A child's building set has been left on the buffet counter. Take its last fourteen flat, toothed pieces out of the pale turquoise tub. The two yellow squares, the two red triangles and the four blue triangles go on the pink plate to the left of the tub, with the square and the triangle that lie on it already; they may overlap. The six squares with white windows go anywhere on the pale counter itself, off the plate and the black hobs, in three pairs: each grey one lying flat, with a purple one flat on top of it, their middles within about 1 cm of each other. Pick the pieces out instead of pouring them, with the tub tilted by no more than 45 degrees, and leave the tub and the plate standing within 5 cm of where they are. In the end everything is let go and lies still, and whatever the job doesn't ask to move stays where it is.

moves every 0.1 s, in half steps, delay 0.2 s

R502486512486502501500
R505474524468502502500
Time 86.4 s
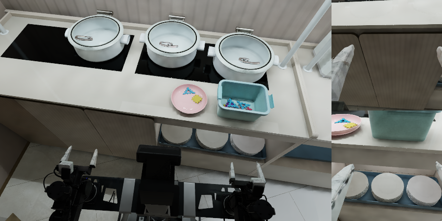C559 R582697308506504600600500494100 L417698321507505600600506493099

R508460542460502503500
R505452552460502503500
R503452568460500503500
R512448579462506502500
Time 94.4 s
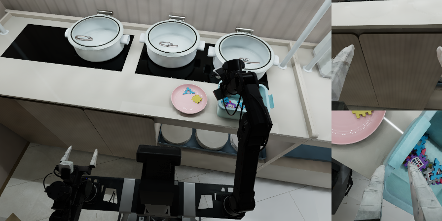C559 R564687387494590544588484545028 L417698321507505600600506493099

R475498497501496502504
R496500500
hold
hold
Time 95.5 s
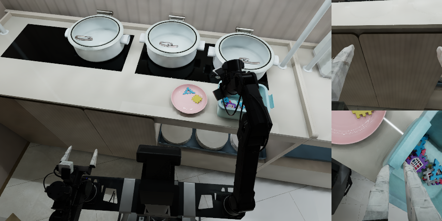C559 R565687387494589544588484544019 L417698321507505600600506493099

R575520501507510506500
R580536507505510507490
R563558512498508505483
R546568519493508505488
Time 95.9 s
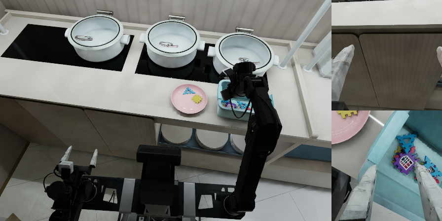C559 R575689388492586550591486539045 L417698321507505600600506493099

R525564520493504503500
R516562519490502502500
R510550515492502501500
R508544514494502500500
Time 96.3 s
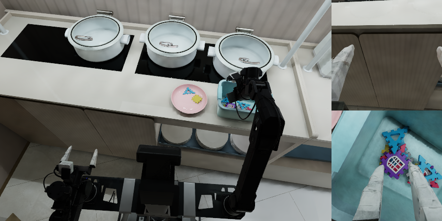C559 R583700391492587548593489535031 L417698321507505600600506493099

R504532509496500500500
R502526506496500500500
R501516502
R501508502
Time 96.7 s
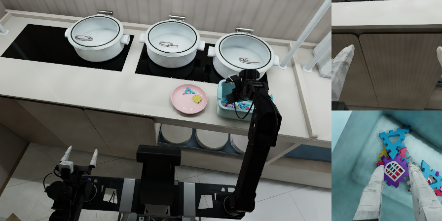C559 R584706394492589545593491535031 L417698321507505600600506493099

R500504500
R500504500
R500504500
R500504500
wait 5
R508510514510508505500
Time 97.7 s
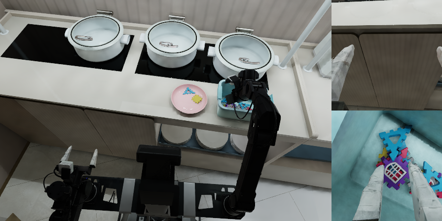C559 R584708394492589544593491535031 L417698321507505600600506493099

R515520526523516508500
R507532512510506503500
R495534493492492495500
R491530493484490493500
R490528495484492493500
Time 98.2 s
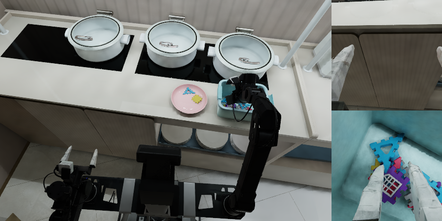C559 R586712397492586551595491530031 L417698321507505600600506493099

R495520498490496495500
R496512500495498498500
R498504501
hold
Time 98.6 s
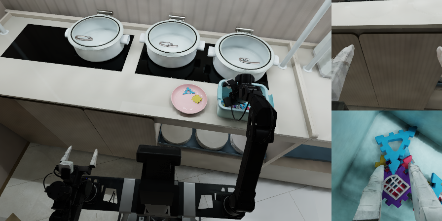C559 R585718396493590542593490535031 L417698321507505600600506493099

hold
hold
R498498501497500497500
R498498501495502498500
R497498503497500499495
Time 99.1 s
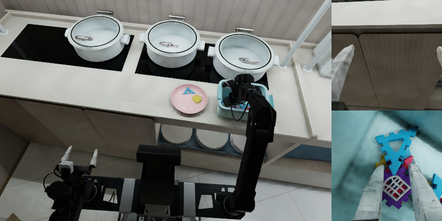C559 R585718396494591542593490535031 L417698321507505600600506493099

R501500502497500499495
R502500499498500501494
R500500500500500500494
R502500499500502500494
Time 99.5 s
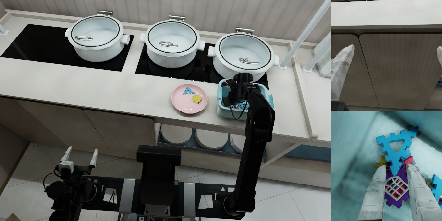C559 R584718396495592540593490536026 L417698321507505600600506493099

R501498497500502500494
R500498500500500500494
R500500500500500500494
R500500500500500500494
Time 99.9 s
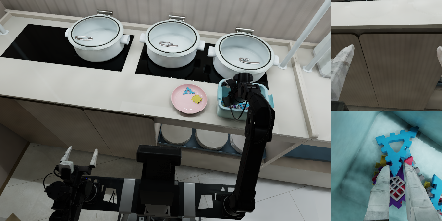C559 R584718396495592540593490536017 L417698321507505600600506493099

R500500500500500500495
R500500500500500500495
hold
R501480497
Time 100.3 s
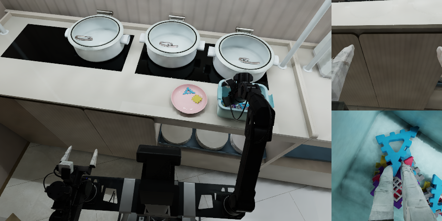C559 R584718396495592540593490536012 L417698321507505600600506493099

R502462495501500502506
R502448493504498505500
R502442489508496510500
R507448491508496510500
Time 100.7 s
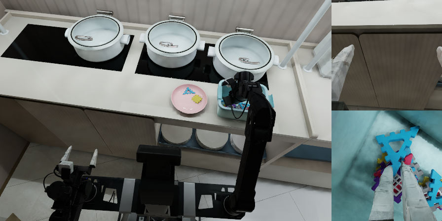C559 R584715395494592539593491536012 L417698321507505600600506493099

R509456496507498508500
R504474500
R503490501
hold
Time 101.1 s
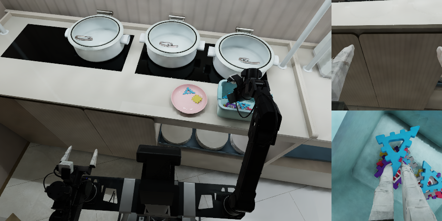C559 R585706394487590543593495537012 L417698321507505600600506493099

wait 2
R499476496
R499456492502500499500
R498430488509498496500
R497416482510496494500
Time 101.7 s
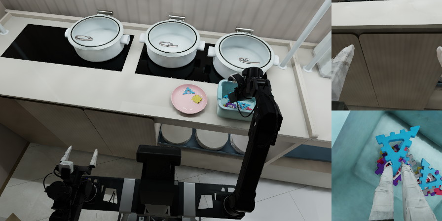C559 R585703393487590542593496538012 L417698321507505600600506493099

R476406483513494495500
R453408490516492496500
R416448499515490501500
R392482504512490504500
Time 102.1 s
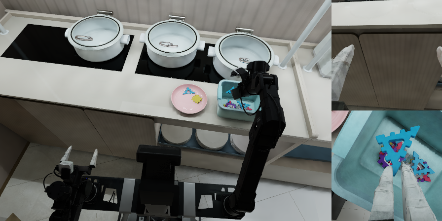C559 R582688390488587547591491540012 L417698321507505600600506493099

R383520496507490508500
R384538494505492509500
R398560486505496509500
R405570483506496510500
